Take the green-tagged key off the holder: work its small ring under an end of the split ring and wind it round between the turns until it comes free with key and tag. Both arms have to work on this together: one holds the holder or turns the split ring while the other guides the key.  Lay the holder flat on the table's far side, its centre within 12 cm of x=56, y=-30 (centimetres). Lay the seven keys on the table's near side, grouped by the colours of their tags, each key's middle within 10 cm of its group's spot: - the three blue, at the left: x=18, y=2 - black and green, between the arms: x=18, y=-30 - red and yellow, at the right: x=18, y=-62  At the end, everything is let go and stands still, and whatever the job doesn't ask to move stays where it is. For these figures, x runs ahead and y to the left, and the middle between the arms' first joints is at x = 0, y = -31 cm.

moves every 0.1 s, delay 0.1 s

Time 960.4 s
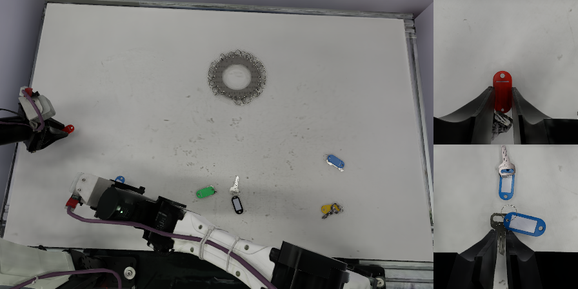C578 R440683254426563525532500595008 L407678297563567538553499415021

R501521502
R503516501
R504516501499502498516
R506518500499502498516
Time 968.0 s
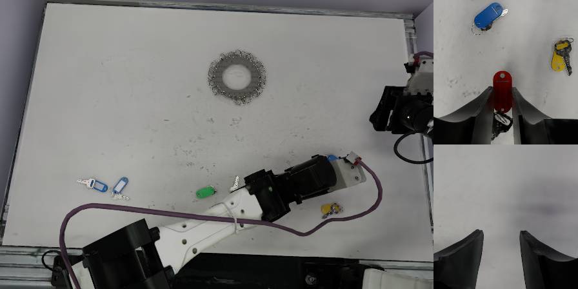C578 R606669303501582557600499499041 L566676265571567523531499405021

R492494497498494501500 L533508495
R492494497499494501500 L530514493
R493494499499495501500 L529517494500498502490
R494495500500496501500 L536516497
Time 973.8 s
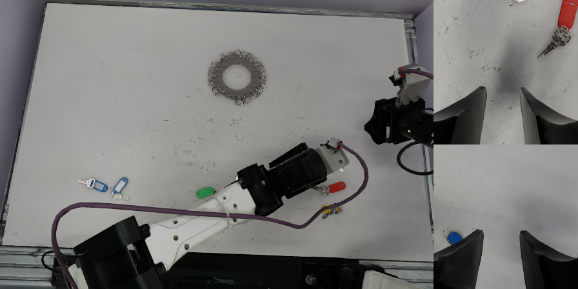C578 R600667298483580558595497531041 L552678271559574532548499412041

R483517475495482503500 L470482516503493496500
R483518474495481503500 L468482516503493496500
R480519470495479503500 L459485516502492497500
R483518472494482504500 L469485514502493497500
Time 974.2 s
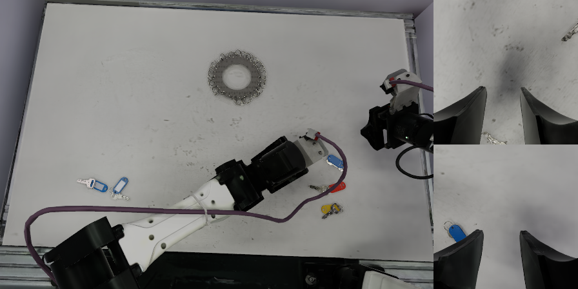C578 R597668296475580555589495546041 L539677275556575536555499416041

R482517472495482504500 L470484515503494497500
R482517472495481504500 L468485513502495497500
R480518469495479504500 L459489512502494499500
R481517471494482504500 L467488512502495498500
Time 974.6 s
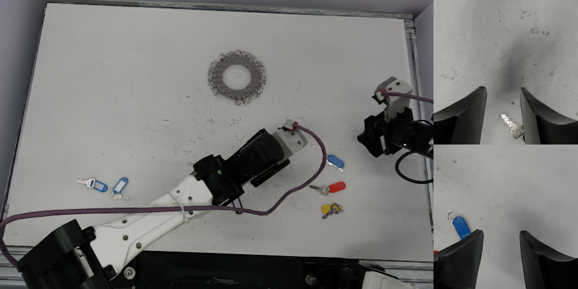C578 R595670293469580552581494558041 L529675279553575539561499421041

R481517471494482505500 L468488512502496498500
R480517470494481505500 L466490509502497499500
R478518468494478505500 L458492509501496500500
R481517470494482505500 L467492509502497499500
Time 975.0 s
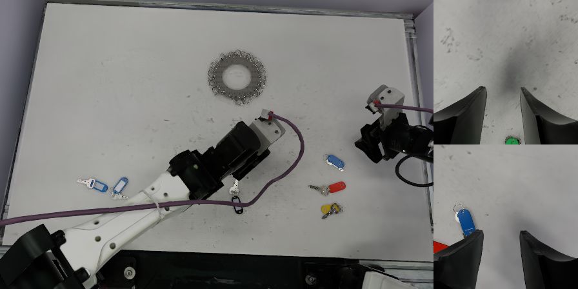C578 R593670290463580548574494567041 L519674282550575543565499424041

R478520468494484506500 L468490508502498499500
R475524465494485506500 L466493505501499500500
R472527461493485506500 L458495506500499500500
R475521468494487506500 L466495506
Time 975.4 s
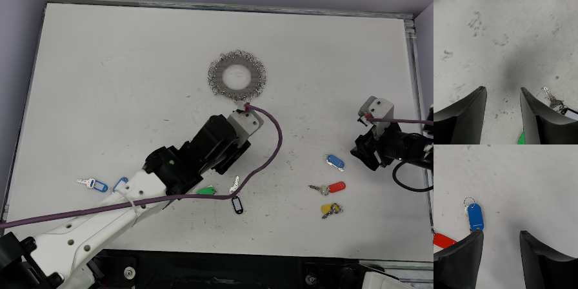C578 R590674285458580543566494575041 L509672285548575546569499428041

R479514477496490505500 L465495504500499501500
R483510482496493505500 L465497502499499501500
R484510483496494506500 L456499502498498502500
R485510483495494506500 L464499501
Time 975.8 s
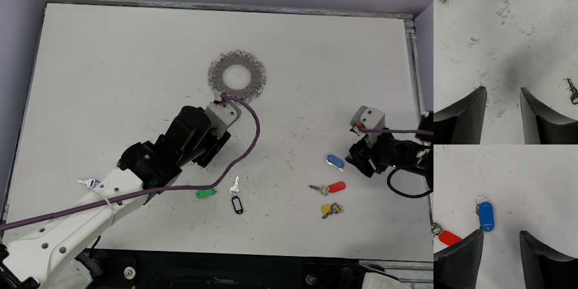C578 R588675283456580540562494578041 L496671290545575549574500432041

R486511484495495506500 L464499501499498502500
R488509485495496505500 L464500499498498501500
R491507488496497504500 L457501500497496502500
R494504492497498502500 L464500500497497501500
